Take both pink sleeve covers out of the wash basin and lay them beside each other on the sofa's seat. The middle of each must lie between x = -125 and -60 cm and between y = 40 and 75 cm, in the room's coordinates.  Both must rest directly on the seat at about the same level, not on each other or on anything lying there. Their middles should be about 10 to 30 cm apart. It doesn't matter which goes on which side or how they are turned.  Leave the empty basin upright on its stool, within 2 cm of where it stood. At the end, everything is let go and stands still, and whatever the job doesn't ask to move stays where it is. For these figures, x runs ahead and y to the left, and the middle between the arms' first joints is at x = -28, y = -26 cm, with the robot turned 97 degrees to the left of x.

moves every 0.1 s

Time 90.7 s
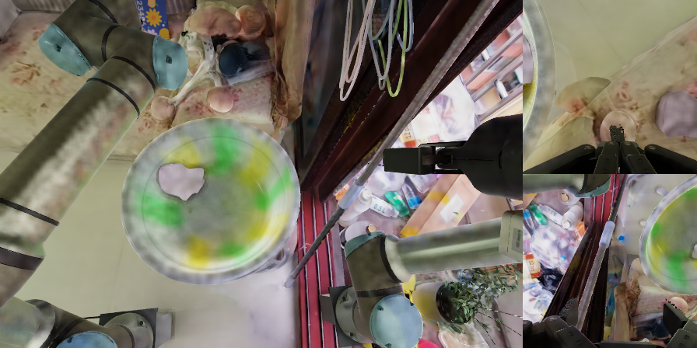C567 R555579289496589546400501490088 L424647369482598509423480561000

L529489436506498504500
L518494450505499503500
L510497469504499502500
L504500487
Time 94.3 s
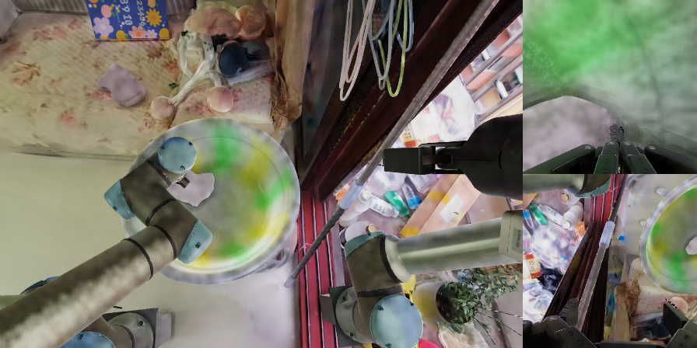C567 R555579289496589546400501490088 L432692327465591523424458549000

L507515495
L508515495
L508515494
L505510496
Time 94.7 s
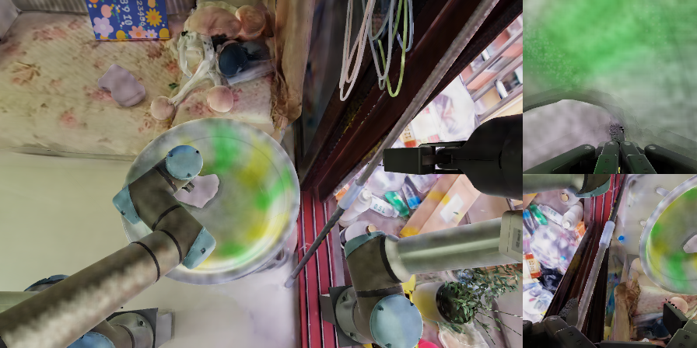C567 R555579289496589546400501490088 L435697325465591523424458549000

L506509495
L508508494
L512510491
L512510492
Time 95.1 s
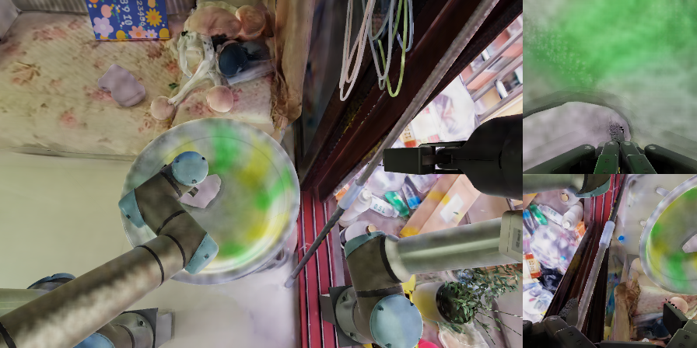C567 R555579289496589546400501490088 L438700323465591523424458549000

L511510492
L510502494500501500515
L509493495500501500515
L510487496500501500514
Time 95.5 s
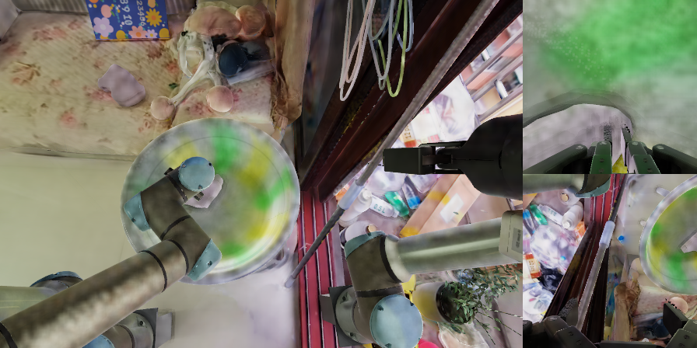C567 R555579289496589546400501490088 L441701321465591523424458550012

L510486497
L511487497
L508490497
L509491497500500501517
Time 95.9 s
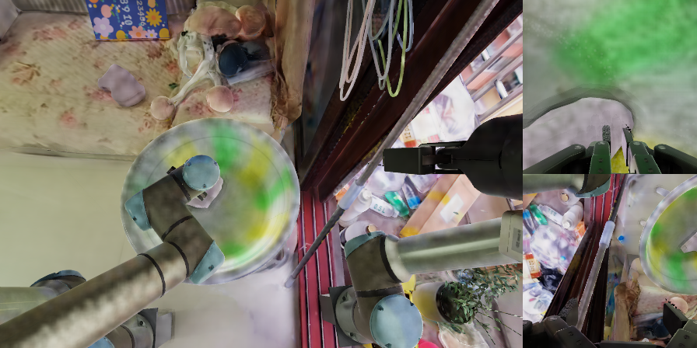C567 R555579289496589546400501490088 L444696319465591523424457550015

L510491496501500502517
L513489496502500503516
L513489496502500503500
L509493498
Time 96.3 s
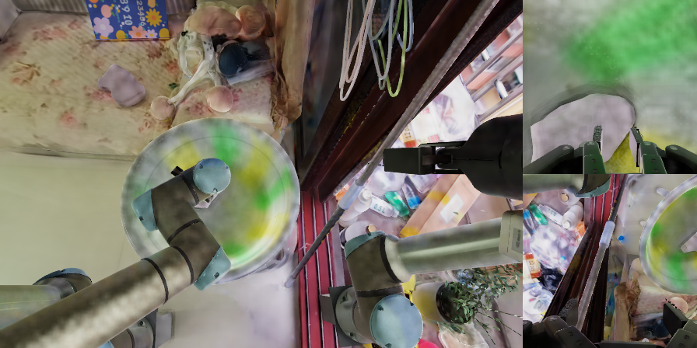C567 R555579289496589546400501490088 L448692318462589525426454549032

L509493498502500502518
L510492497502500502518
L513489496502500503517
L513489496502500503500
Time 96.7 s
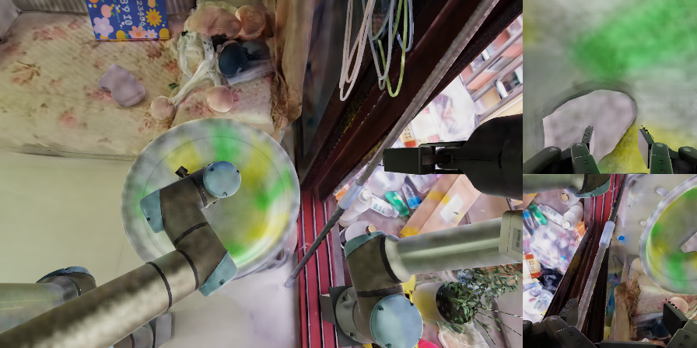C567 R555579289496589546400501490088 L452690317459587527427451548050

L509492497
L505496498
hold
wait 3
L520504498500499500500
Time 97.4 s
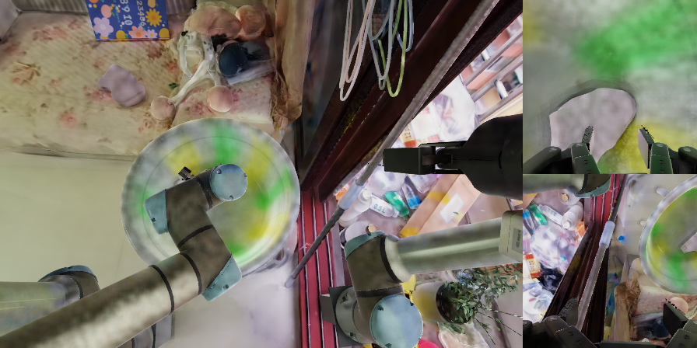C567 R555579289496589546400501490088 L454688316458586528428449548050

L557513491500497500500
L572519486500496501500
L547514489500497501500
L514505495
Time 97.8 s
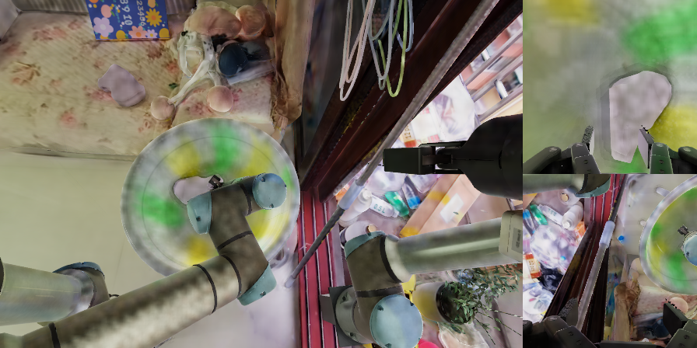C567 R555579289496589546400501490088 L473693312456586526427449545050

hold
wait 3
L497505502
L495511504501499501500
L493515506
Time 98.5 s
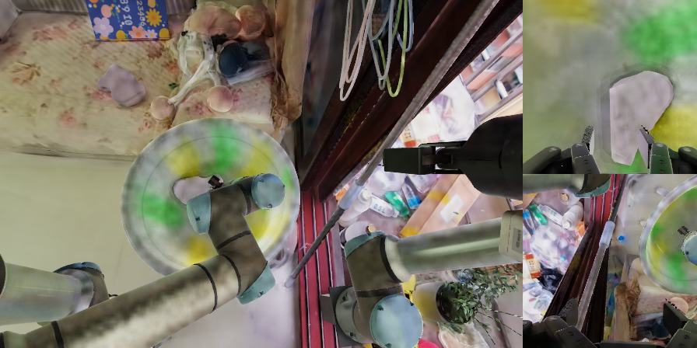C567 R555579289496589546400501490088 L472695313456586526426448544050

L493515505501498502500
L493514505
L494513504
L495511504
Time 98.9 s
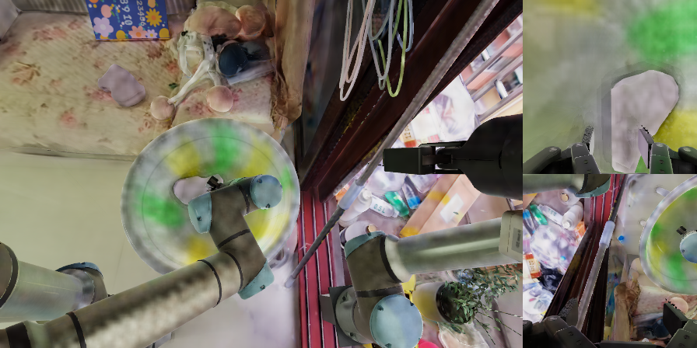C567 R555579289496589546400501490088 L470699315454585526426447543050

L495509503
L495508503
L496506502500499501482
L497505501500499501482
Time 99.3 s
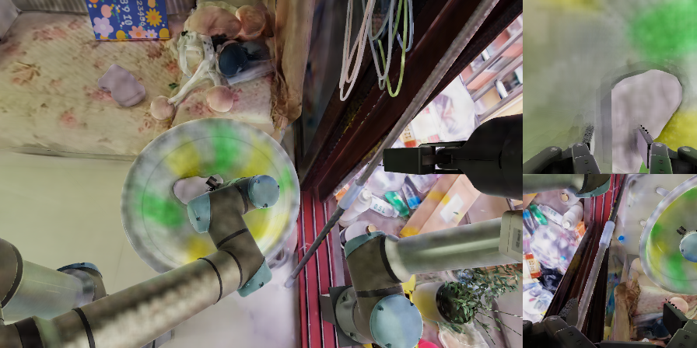C567 R555579289496589546400501490088 L469702315454585526426447542041

L498503501500499500466
L498502501500500500481
L498502501500500500469
L499502500500500500484
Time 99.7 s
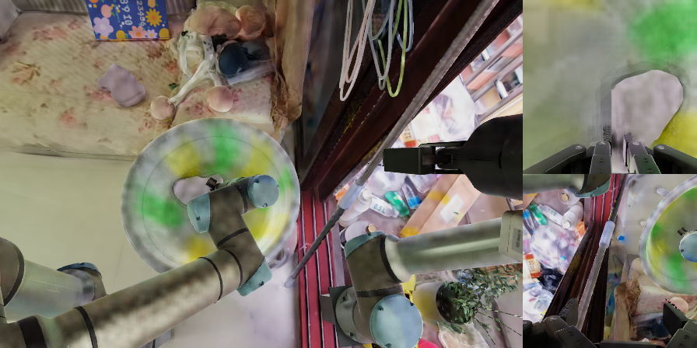C567 R555579289496589546400501490088 L469702316454585526426447542008

L499502500500500500486
L499502500
L499495500
L499489500
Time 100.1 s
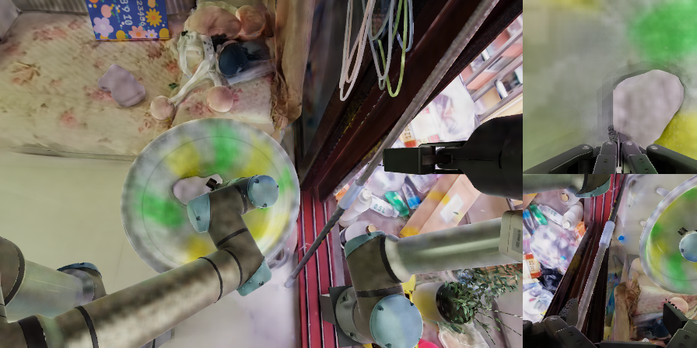C567 R555579289496589546400501490088 L468702315454585526426447542003

L500483500
L501482501
L501484501
L501490501
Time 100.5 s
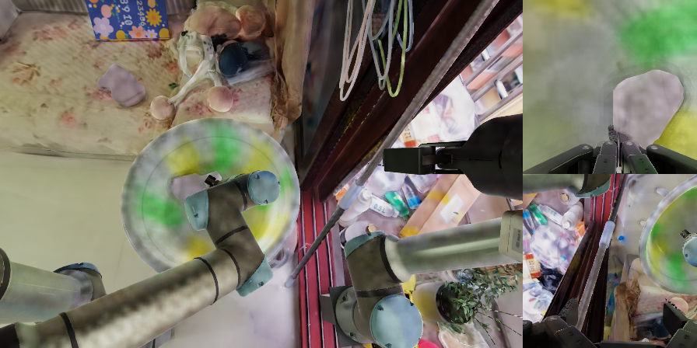C567 R555579289496589546400501490088 L468696315454585526426447542003

L500496500
hold
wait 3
L500493502
L498475505501498500497
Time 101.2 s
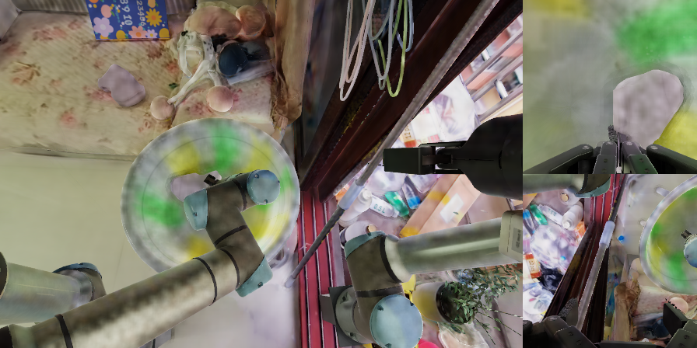C567 R555579289496589546400501490088 L468694316454585526426447542003

L493450510501496499497
L487428511501494499497
L479414510501493498497
L472409505501493498497
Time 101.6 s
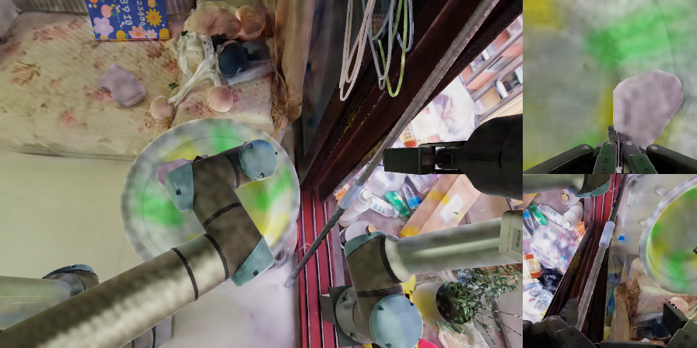C567 R555579289496589546400501490088 L464673319453585524423447537003

L468413501501493498497
L470428497501494499497
L479453496501496499497
L489479498
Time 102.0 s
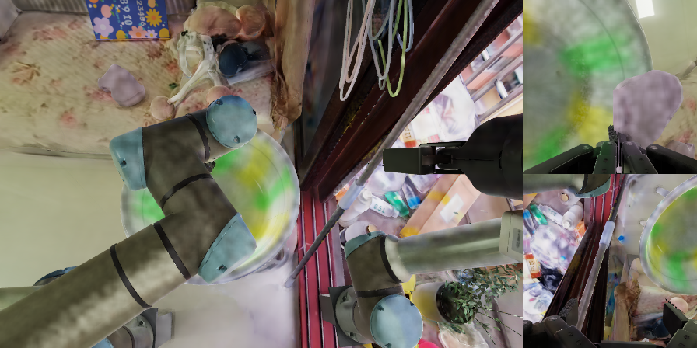C567 R555579289496589546400501490088 L453645318453586521420448530003

L497495500
hold
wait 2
L500499506
L497499521499498499497
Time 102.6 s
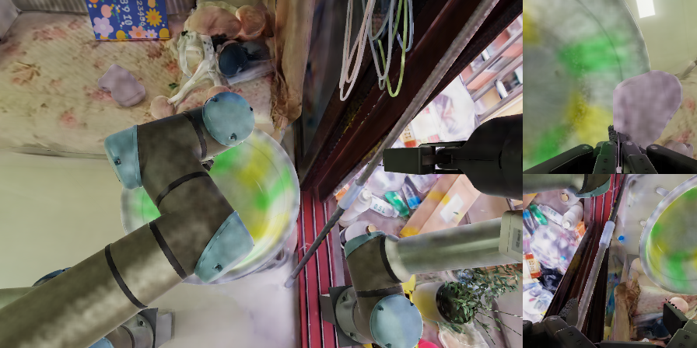C567 R555579289496589546400501490088 L452645320453586521420449530003

L489500545499495498497
L478503570499492497497
L463507591499491497497
L443512607500490497497
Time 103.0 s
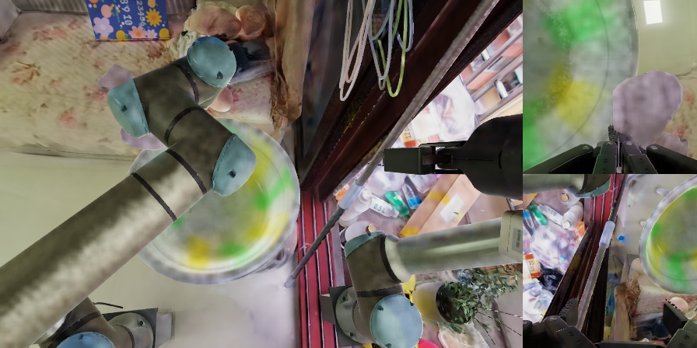C567 R555579289496589546400501490088 L443646346455588516415452522003

L418518616500489497497
L392525616501488497497
L423519573501492498497
L409524566502492498497
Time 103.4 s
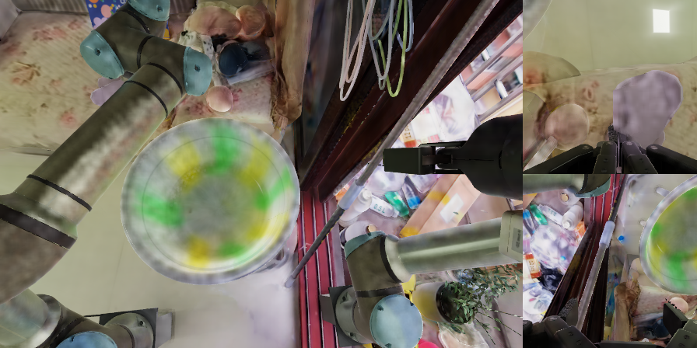C567 R555579289496589546400501490088 L412653381456589511412455511003

L388529565502492499497
L399525556501493499497
L399527540501493500497
L390529532501493500497
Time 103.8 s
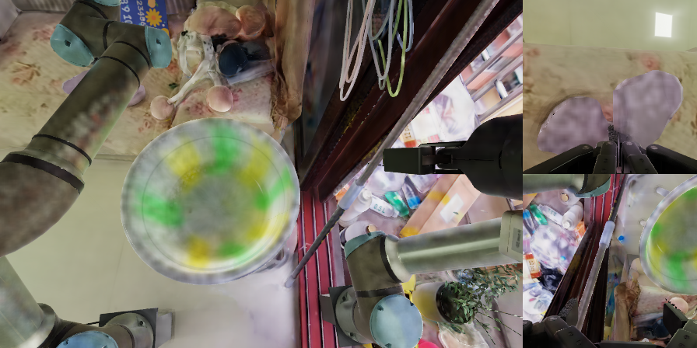C567 R555579289496589546400501490088 L374662400456589509411455502003

L402526528501494501497
L419522516501496501497
L430520509501496501497
L428519508501496500497
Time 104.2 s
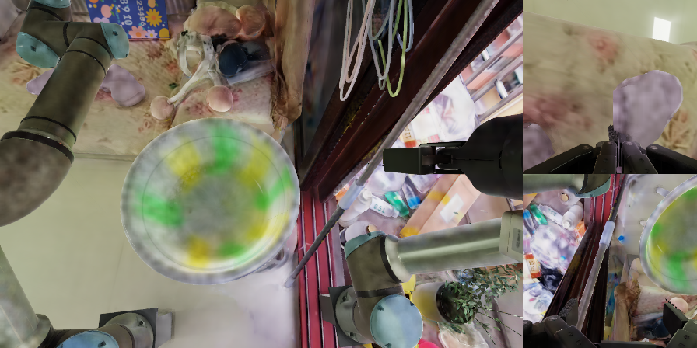C567 R555579289496589546400501490088 L344670407454589508411454496003

L469510502
L493503501
hold
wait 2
L500507500
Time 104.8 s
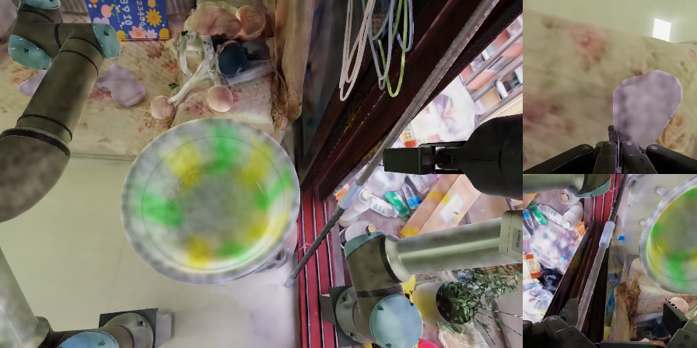C567 R555579289496589546400501490088 L337672407454589507411455494003

L500513500
L500518500
L500518499
L500518499
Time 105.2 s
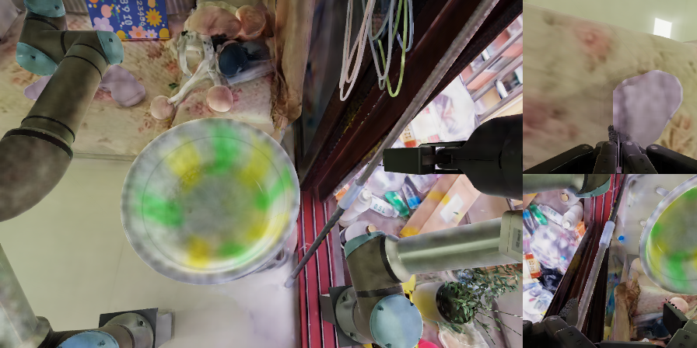C567 R555579289496589546400501490088 L337678407454589507411455494003

L500512499
L500509500
L500507500
L500508500
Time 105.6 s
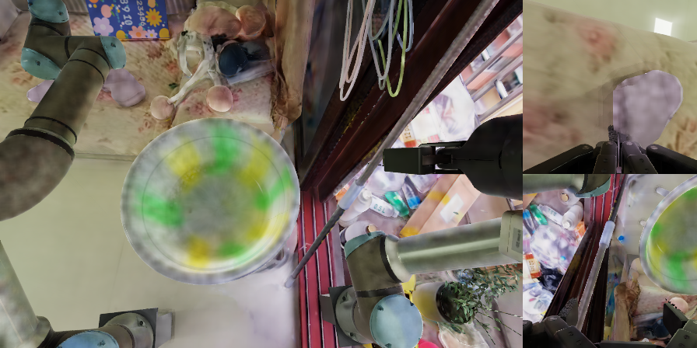C567 R555579289496589546400501490088 L337681407454589507411455494003

L500506500
L500504500
L500503499
L501502499500500500514
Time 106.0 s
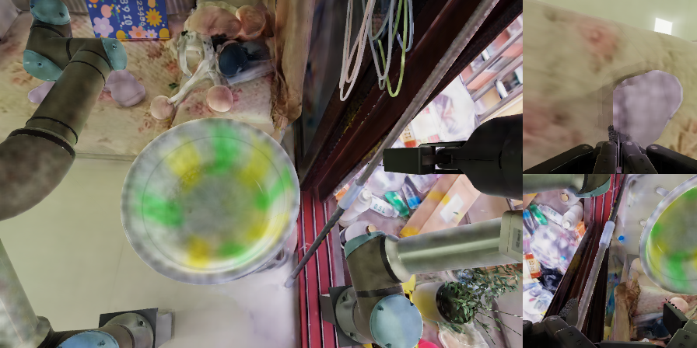C567 R555579289496589546400501490088 L337682407454589507411455494003

L501501499500500500512
L501499500500500500526
L502497500500500500515
L504492499500500500528
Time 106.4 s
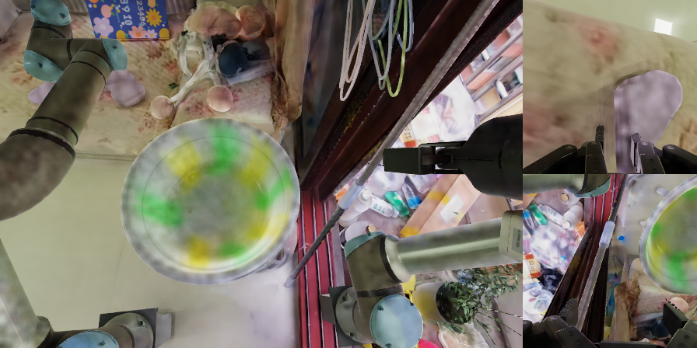C567 R555579289496589546400501490088 L337682407454589507411455494028

L506487499500500500516
L508483499501500500515
L508483500
L507486499
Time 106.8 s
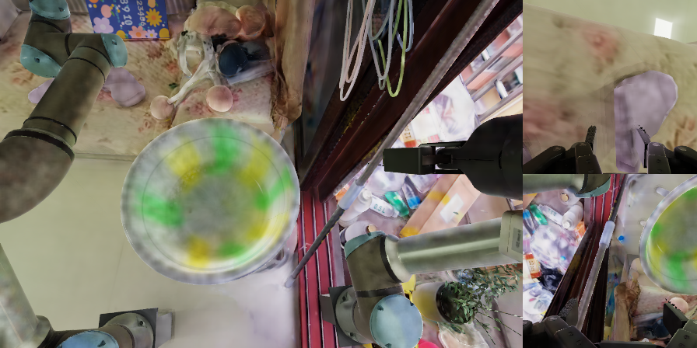C567 R555579289496589546400501490088 L339678407454589507411455494044

L506486499500500500505
L505484499500500500505
L506482499
L506482499
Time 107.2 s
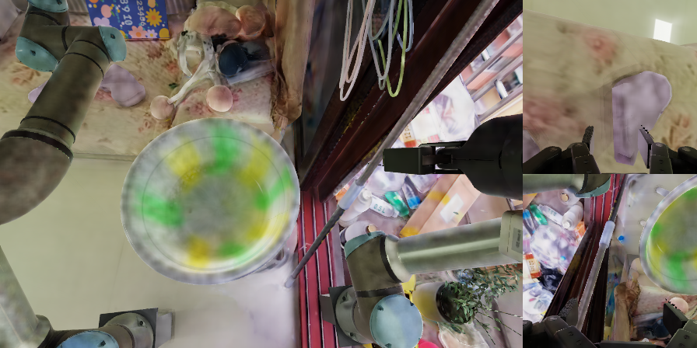C567 R555579289496589546400501490088 L341673406454589507411455494049

L506482499
L506482500
L506482500
L504486500
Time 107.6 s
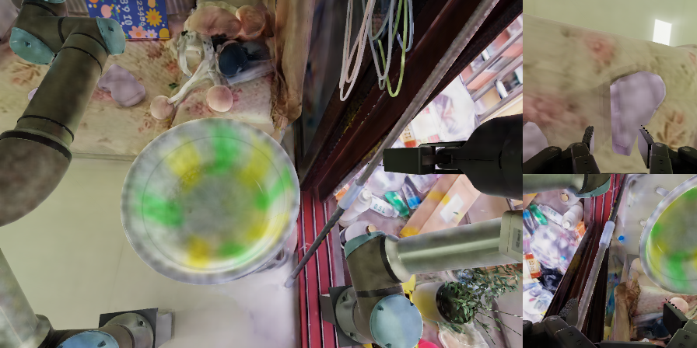C567 R555579289496589546400501490088 L343667406455589507411455494049

L502492500
L501497500
L501498500
L500498500
hold
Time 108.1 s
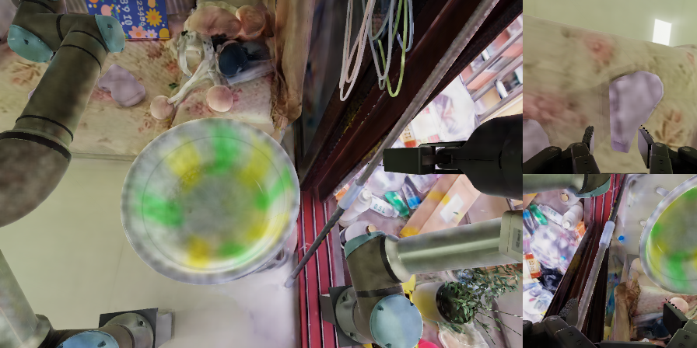C567 R555579289496589546400501490088 L344666406454589507411455494049

hold
hold
hold
hold
